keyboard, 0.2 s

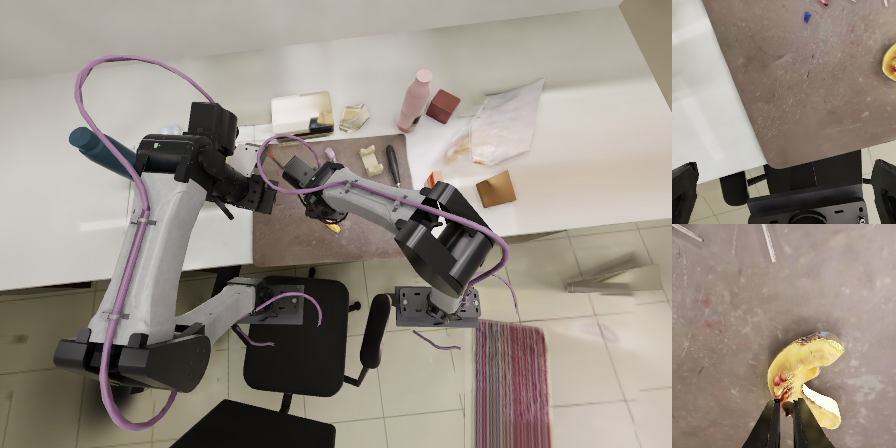R -52 687 212, -5 99 10, 99 6 -10, 6. L -209 530 199, 1 99 15, 97 2 -22, 89. Camera 748, -4 97 25, 100 4 0

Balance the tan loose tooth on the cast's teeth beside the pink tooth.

R> x2
